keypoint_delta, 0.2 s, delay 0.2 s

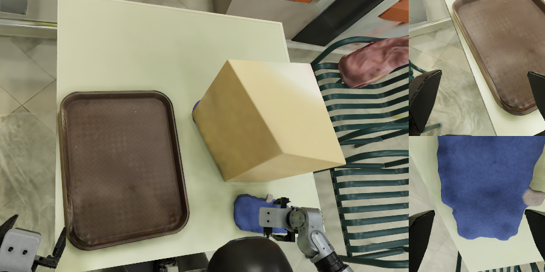R 523 803 39, 9 99 4, 9 -5 99, 82. L -75 674 12, 22 58 78, 96 -1 -26, 82. Camera 870, 34 89 30, 94 -35 0

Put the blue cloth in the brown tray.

R499502507507497508499502486
